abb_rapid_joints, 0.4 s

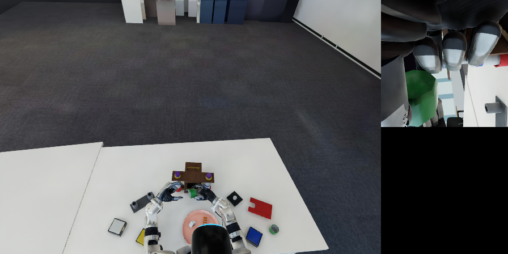R joints -18 -15 16 8 22 14 30, 316 18 174, -29 93 24, -94 -32 13, 39, tips -14 -72 126, -15 -124 125, -1 -82 78, 13 -84 73, 29 -89 66. L joints -14 19 7 15 -3 -28 -40, 316 79 197, -12 -99 8, 88 -7 47, 46, tips 18 60 136, 17 120 134, 20 80 82, 32 83 74, 44 86 63. Camera -127 66 1125, 68 -3 -73, -1 -100 3
T_ROB_R: MoveAbsJ [-17.8,-14.7,15.8,8.1,22.0,13.9,30.1], vmax, fine, tool0;
T_ROB_R: g_MoveTo 39.1;
T_ROB_R: Set_thumb [-14.4,-71.8,126.1];
T_ROB_R: Set_index [-14.6,-123.7,124.9];
T_ROB_R: Set_middle [-1.3,-82.2,77.7];
T_ROB_R: Set_ring [13.1,-84.3,73.3];
T_ROB_R: Set_little [28.5,-88.5,66.4];
T_ROB_L: MoveAbsJ [-14.2,19.3,7.0,15.3,-2.8,-28.1,-40.1], vmax, fine, tool0;
T_ROB_L: g_MoveTo 46.4;
T_ROB_L: Set_thumb [17.6,59.6,135.6];
T_ROB_L: Set_index [16.7,119.8,134.2];
T_ROB_L: Set_middle [19.5,80.1,82.4];
T_ROB_L: Set_ring [32.2,82.6,74.5];
T_ROB_L: Set_little [44.3,85.5,63.1];

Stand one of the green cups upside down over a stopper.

T_ROB_R: MoveAbsJ [-28.1,-26.3,20.1,5.7,11.4,13.5,35.8], vmax, fine, tool0;
T_ROB_R: g_MoveTo 0.0;
T_ROB_R: Set_thumb [-14.5,-71.6,126.1];
T_ROB_R: Set_middle [-1.3,-82.2,77.8];
T_ROB_L: MoveAbsJ [-10.6,27.0,11.4,-11.7,-8.9,-2.3,-40.6], vmax, fine, tool0;
T_ROB_L: g_MoveTo 51.3;
T_ROB_L: Set_thumb [17.6,59.7,135.6];
T_ROB_L: Set_index [16.8,119.1,134.2];
